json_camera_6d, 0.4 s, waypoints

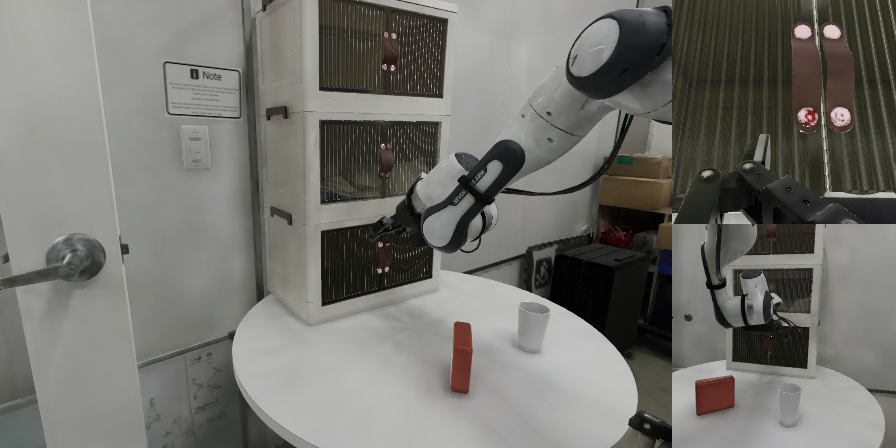R 130 33 1054, -41 46 79, -85 11 -51, 87. Camera 486, 0 -97 -23
{"arm": {"position": [0.130, 0.033, 1.054], "rotation": [0.323, 0.880, -0.347, -0.851, 0.111, -0.513], "gripper": 0.087}}

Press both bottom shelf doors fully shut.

{"arm": {"position": [0.158, 0.026, 1.005], "rotation": [0.319, 0.880, -0.351, -0.861, 0.114, -0.496], "gripper": 0.087}}
